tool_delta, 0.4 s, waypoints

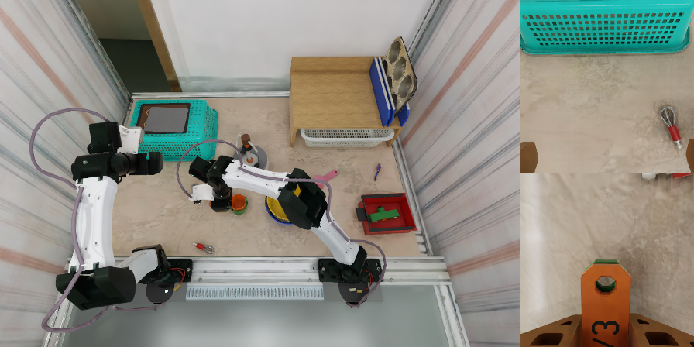R -148 919 387, -15 99 -1, -7 0 100, 21. L -359 722 440, 0 83 56, 100 0 0, 82. Camera 960, -1 88 48, 100 1 0

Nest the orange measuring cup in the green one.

R504502495498504501480 L501500500500500500501
